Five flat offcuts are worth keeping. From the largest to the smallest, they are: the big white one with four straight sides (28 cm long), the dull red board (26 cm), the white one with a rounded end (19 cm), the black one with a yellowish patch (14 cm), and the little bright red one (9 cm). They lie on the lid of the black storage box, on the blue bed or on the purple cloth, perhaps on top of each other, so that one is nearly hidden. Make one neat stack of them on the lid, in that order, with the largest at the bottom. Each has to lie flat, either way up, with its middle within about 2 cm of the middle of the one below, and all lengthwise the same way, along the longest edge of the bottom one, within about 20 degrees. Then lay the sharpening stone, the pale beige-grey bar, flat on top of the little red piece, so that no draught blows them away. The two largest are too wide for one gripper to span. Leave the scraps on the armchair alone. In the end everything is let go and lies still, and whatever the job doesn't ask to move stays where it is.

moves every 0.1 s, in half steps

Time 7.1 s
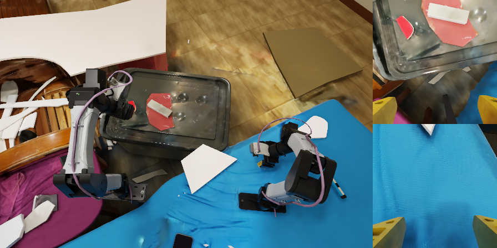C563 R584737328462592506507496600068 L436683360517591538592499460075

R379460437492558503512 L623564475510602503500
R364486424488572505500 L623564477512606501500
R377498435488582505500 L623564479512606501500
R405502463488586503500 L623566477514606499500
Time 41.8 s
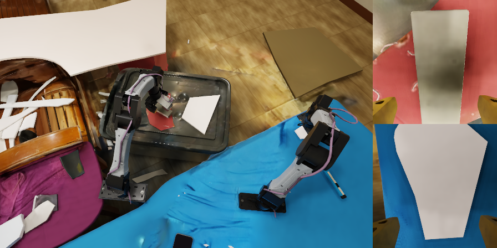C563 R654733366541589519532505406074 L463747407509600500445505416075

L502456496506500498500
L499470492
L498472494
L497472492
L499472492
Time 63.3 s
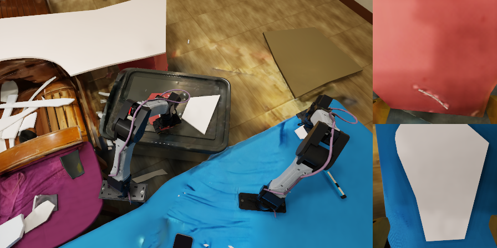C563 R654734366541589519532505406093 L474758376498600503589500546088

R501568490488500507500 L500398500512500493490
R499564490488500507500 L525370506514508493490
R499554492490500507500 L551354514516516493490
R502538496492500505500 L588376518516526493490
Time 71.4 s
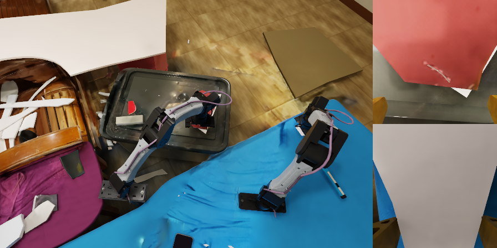C563 R649736367540590518535503406071 L515746372501600503600499499093

R328470530500478500490 L383412462514484497500
R317490525498478504490 L367444465516480497500
R327492519498482502490 L355470470518478495500
R337486520502486500490 L355482470520478495500
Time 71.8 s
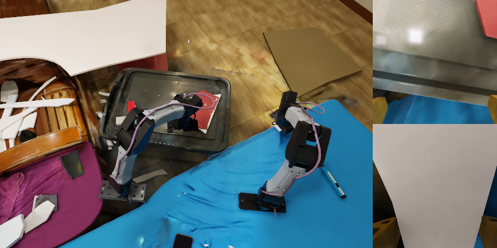C563 R619737373534591522551502414071 L491740362497600504600503508093

R339480522504486500490 L358480472524478494500
R339480522504488500490 L362478474526480494500
R341482520502488500490 L360478472526480494500
R341482523502488500490 L355482468524482496500
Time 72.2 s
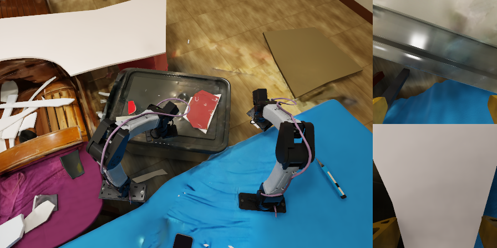C563 R591736378530591527562503421071 L466739354496599510598502521093

R344486529502488498490 L351486465522484498500
R343496525498486498490 L351488463520486503500
R343502521496486498490 L351492461518486505500
R345500519496486498490 L348494457516488505500
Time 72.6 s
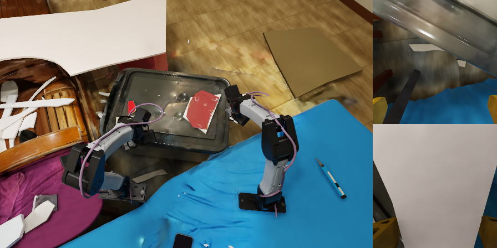C563 R563735385525591532571505430070 L441737346493598517593500536093

R349498519496486498490 L346498451515492507500
R353498519496486496490 L348498447513494509500
R365500514494488494490 L360500448509500507500
R376502511494488494490 L372502449507504508500
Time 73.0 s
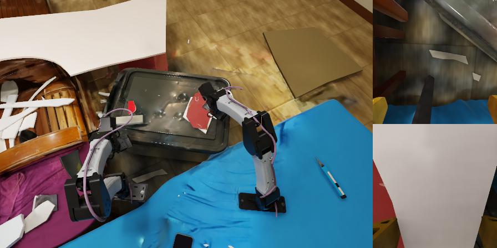C563 R536735391520591536579507439070 L414736337486597520586502551093

R392504504494488494490 L378506453506508506500
R404504501491490493490 L380506454508510505500
R420518498491490493490 L373502461513510507500
R430530497493490492490 L363502466515512511500
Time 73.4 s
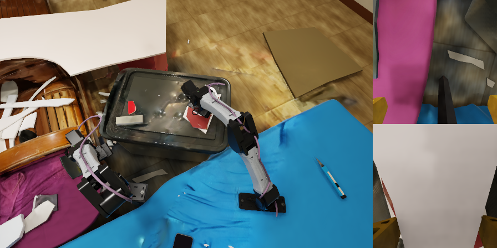C563 R518737396516591537583507445070 L393739325484597516579503561093

R457550487491492491490 L360496474517512513500
R477560486491496491490 L351486485519512519500
R493558486491498491490 L369480497520512521500
R499548490491500491490 L392480502518512521500
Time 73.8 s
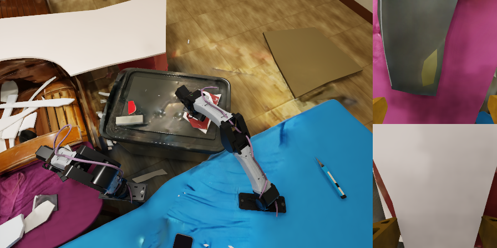C563 R514746394519593533585502447070 L373740318482597518576502564093

R498534494495500492490 L435480511515514519500
R496522496498500494490 L463482515513512515500
R499510492 L479484518511510511500
R498502494 L485484515511508509500
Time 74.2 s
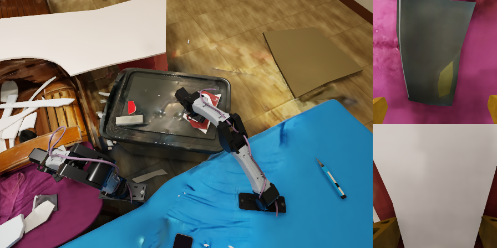C563 R514751395520593532585500447070 L368740318480596520578503562093

R498498494 L485484515511506509500
R498498494 L485484515511506509500
R499500492 L487486513509504509500
R499502492 L489488509507502508500
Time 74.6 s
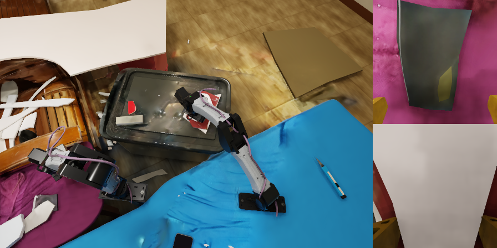C563 R514750395520593532585500447070 L367739319479595524580503560093

R499502492 L492490505504502506500
R499502492 L496492502
R502500496
hold
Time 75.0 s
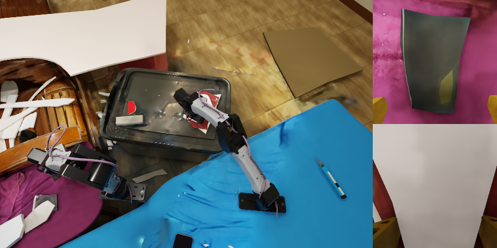C563 R513750394521592532585499448070 L366738320477594526580503560093

hold
hold
hold
hold
R500500502500500502518 L498522494
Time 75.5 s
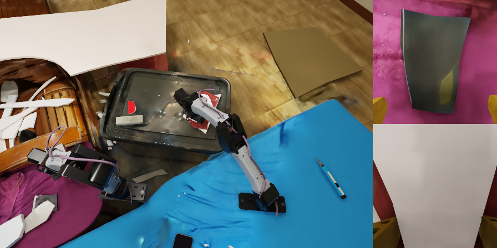C563 R514750394521592532585498447071 L366738320477594526580504560093

R500500500500500502518 L493540488498500496500
R500500500500500500516 L493556488498500494500
L503572490497502488500
R500480502502500504500 L512568493497502488500
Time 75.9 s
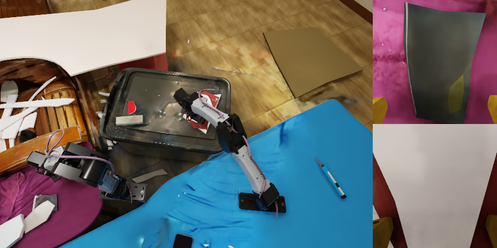C563 R514750394521592532585498447087 L364743318478594525580503560093

R500460502504500506500 L510556497497502490500
R506432498506500506500 L510544497497502492500
R510404495507498508500 L512538497497500492500
R537390481507494508500 L516532497497500492500
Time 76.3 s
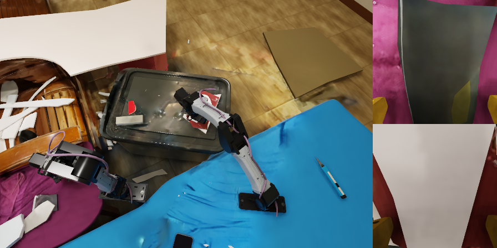C563 R515747392521592532585499447087 L363747319479595525580502559093

R564390467504488506500 L518528495497500492500
R599414451502484504500 L520524495497500490500
R611432454503480508500 L522524494497500490500
R617446449503476510500 L522524494497500490500
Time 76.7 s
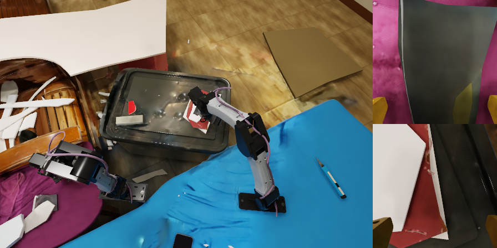C563 R533736382522593530587495451087 L363748319479595525580502559093

R613450450503472510500 L522524494497500490500
R611450450505468512500 L520520495499500492500
R609450450505466512500 L512512497
R605454448505466510500 L504504500
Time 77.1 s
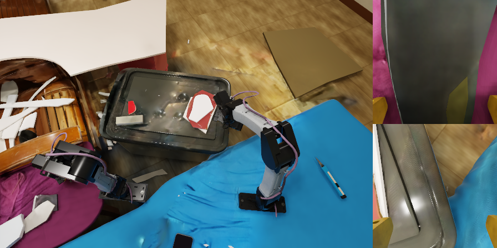C563 R556731372519594529591495459087 L365751318483596524580500559093

R599456451505466508500
R573466461505468508500
R552472470503472508500
R519482485503476508500
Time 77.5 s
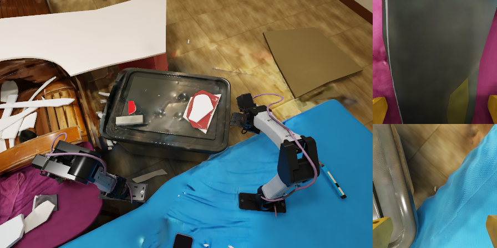C563 R571727365516594530594495466087 L365751318482595524580500560093

R498488494503482508500
R486492497505486508500
R486492499505490508500
R486490499505492508500
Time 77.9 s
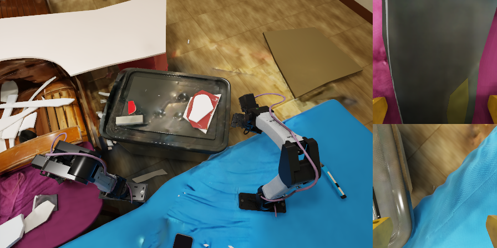C563 R572727365514594530595496470087 L365751318482595524580500560093

R488490499505492508500
R490490499504494506500
R492492501504496504500
R496496500
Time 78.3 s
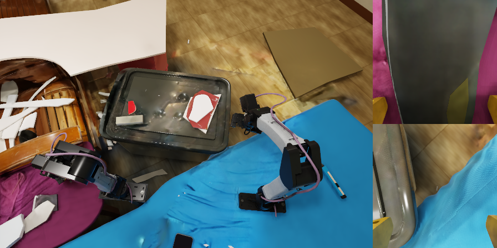C563 R570725364511594533596499473087 L365751318482595524580500559093

hold
hold
hold
hold
hold
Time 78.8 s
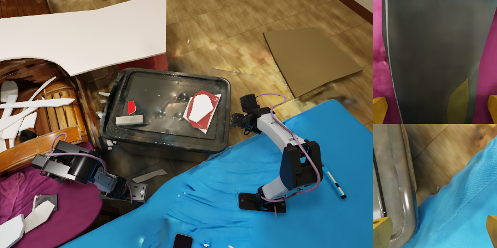C563 R570726364510594533596499473087 L365751318482595524580500559093

L500500500498500500460
L502500500498500500460
L500500500498500500460
L500500500498500500460
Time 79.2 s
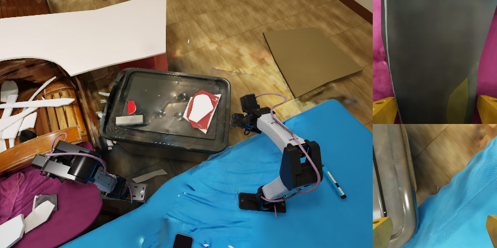C563 R570725364510594533596499473087 L365751318482595524580500559074

L500500498500500500460
L500500498500500500460
L500480498500500502490
L500460500500500506490
L513434507503502508490
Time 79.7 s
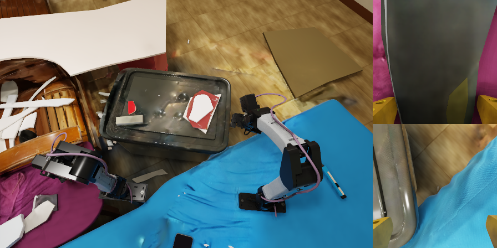C563 R570725364510594533596499473087 L366749318483595524580499559074

L523412516503504512490
L569426541503512508490
L613450562500518502490
L648480572500520496490
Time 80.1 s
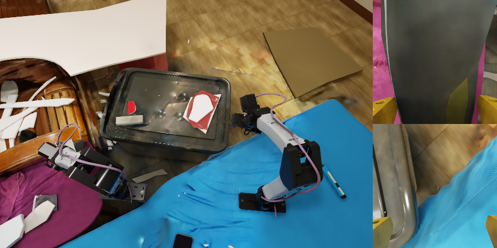C563 R570725364510594533596499473087 L377738327479593529587504549074

L663500564497516492490
L655502559495510492490
L641498558498504496490
L633496559498500498490
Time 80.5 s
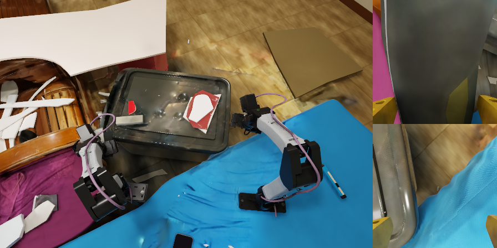C563 R570725364510594533596499473087 L405738339489594531596501530073

L629496561500498500490
L629494567502498500490
L626490579504496502490
L629478597512498501490
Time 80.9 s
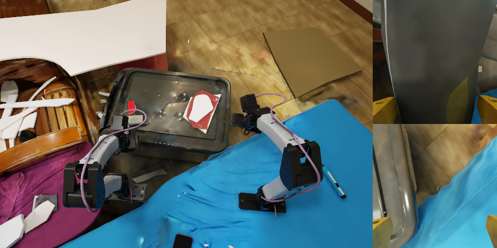C563 R570725364510594533596499473087 L430741347494597525599502516073

L632476607516498501490
L638476608516502499490
L642478606514504499490
L644480604514508497490
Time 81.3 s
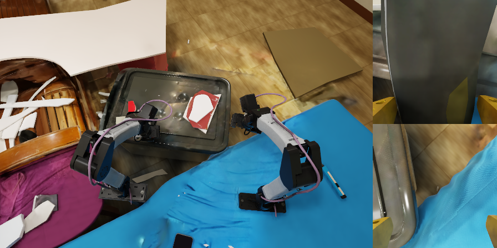C563 R570725364510594533596499473087 L454740362497596527600501506073

L648480600514510497490
L647482598512514497490
L649484595510516499490
L645486590506518500490
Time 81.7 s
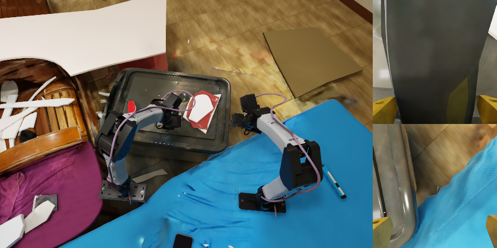C563 R570725364510594533596499473087 L481739378504595531600498495073

L640488582504518502490
L629490571502518504490
L623494563500518504490
L602496549498518504490
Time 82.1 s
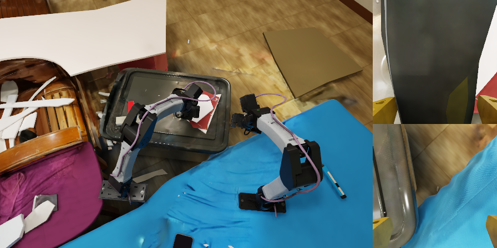C563 R570725364510594533596499473087 L504739391508594533599496485073

L587500540496518506490
L568504529496516506490
L560508524496514506490
L545522515494512506490
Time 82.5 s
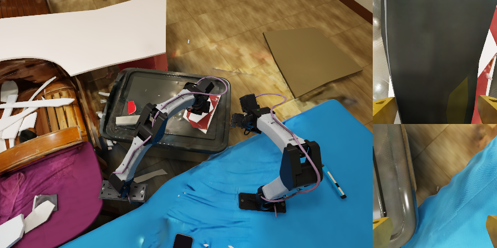C563 R570725364510594533596499473087 L517740399511594533598497478073

L539532509494510506490
L522542502493506509490
L512546497493504509490
L506538494495502508490
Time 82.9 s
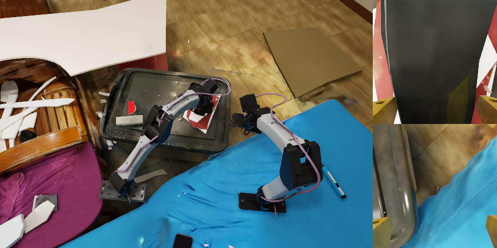C563 R570725364510594533596499473087 L520747400509595529597499476073

L504528494496502506490
L506512498
L508502501
L508496501
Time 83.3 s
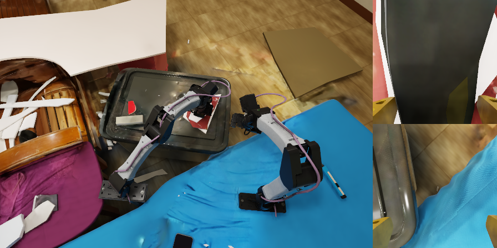C563 R570725364510594533596499473087 L520749399507596527597500476073

L508498501
L506498502
L506498502
L506500500
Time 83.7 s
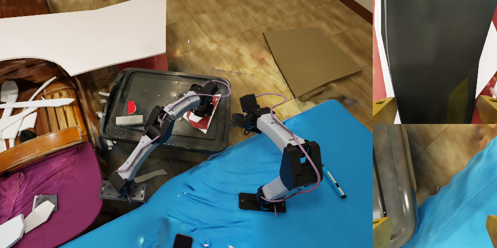C563 R570725364510594533596499473087 L520749399507596528597500475073

hold
hold
L496502502
L496500504
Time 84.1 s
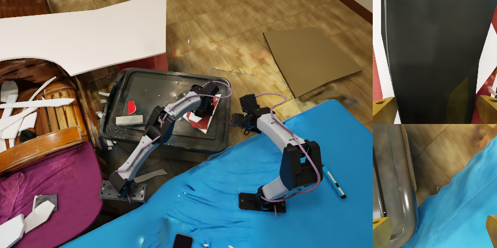C563 R570725364510594533596499473087 L521749399507596527597500475073

L496498504
L498498504
L498498502
hold
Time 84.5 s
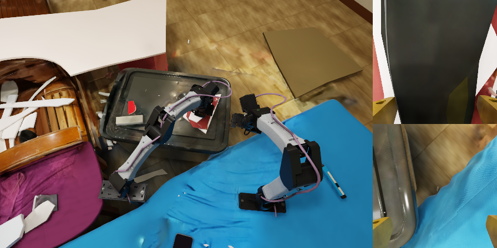C563 R570725364510594533596499473087 L521749399507596528597500475073

hold
hold
L498500500500500500518
L498500500500500500518
